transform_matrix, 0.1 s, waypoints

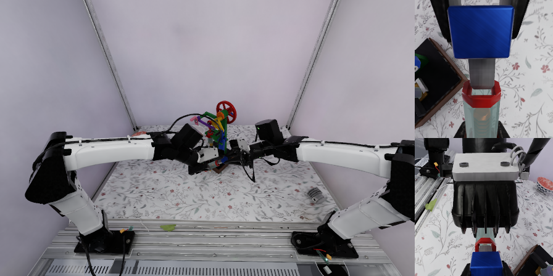R 229 -58 222, 0 92 -39, 96 11 27, 24. L 233 16 175, 28 -57 -77, -96 -11 -27, 24. Camera -176 4 666, 77 2 -64, 1 -100 -2
right matrix: -0.293 0.956 0.004 0.229 0.376 0.111 0.920 -0.058 0.879 0.271 -0.392 0.222; gripper: 0.024
left matrix: -0.070 -0.958 0.277 0.233 -0.814 -0.106 -0.570 0.016 0.576 -0.266 -0.773 0.175; gripper: 0.024

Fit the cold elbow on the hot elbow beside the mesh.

right matrix: -0.286 0.958 0.012 0.230 0.381 0.102 0.919 -0.058 0.879 0.268 -0.394 0.221; gripper: 0.000
left matrix: -0.078 -0.957 0.281 0.233 -0.811 -0.103 -0.577 0.016 0.580 -0.273 -0.767 0.175; gripper: 0.000
